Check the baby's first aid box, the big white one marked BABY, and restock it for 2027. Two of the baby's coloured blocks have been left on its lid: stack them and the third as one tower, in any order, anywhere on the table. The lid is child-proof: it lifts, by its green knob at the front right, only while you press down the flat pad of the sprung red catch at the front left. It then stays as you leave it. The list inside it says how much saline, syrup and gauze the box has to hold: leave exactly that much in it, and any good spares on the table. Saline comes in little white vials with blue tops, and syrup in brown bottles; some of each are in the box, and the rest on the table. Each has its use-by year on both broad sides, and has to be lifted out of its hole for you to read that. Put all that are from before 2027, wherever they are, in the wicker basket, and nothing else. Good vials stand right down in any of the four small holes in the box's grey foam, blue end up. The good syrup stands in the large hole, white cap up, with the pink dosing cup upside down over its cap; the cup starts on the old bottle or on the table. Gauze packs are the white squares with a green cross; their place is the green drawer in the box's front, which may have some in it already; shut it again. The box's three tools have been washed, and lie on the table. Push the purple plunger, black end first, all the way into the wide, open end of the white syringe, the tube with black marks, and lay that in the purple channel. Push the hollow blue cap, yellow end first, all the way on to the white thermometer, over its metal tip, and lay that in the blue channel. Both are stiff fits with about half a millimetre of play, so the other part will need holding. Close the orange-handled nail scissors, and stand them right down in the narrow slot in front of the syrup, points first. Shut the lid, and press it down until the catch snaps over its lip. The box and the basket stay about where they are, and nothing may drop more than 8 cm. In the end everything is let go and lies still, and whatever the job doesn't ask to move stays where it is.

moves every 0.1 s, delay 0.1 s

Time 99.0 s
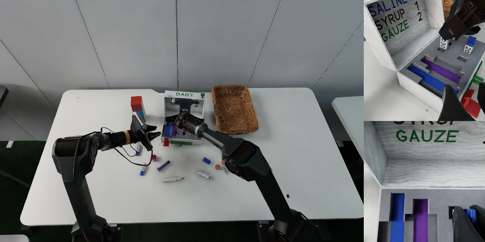C557 R502715395507584554600496494010 L475712380577546545551500414029

R501514497
R501514497
R500512497
R500514499
R500516501
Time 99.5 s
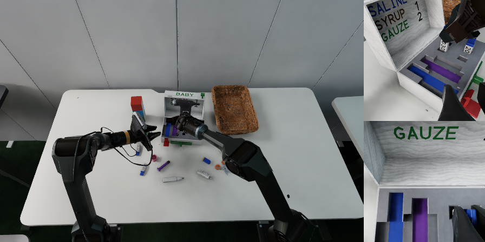C557 R502716395506583555600497493010 L475712380577546545551500414029

R501517501
R501518502
R500519503
R501518502
R502516501
